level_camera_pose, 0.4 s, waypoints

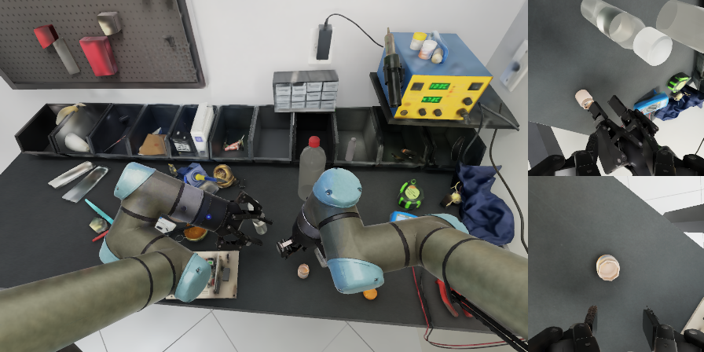R 43 675 297, -21 97 7, -88 -16 -44, 50. L -36 575 301, 79 61 -4, 47 -57 67, 50. Camera 761, -5 77 63, 100 6 0
R511669324479597507412484456050 L491644325579561496547443567050

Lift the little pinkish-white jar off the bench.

R516668316500600500401500483050 L487648316593535492512490599050
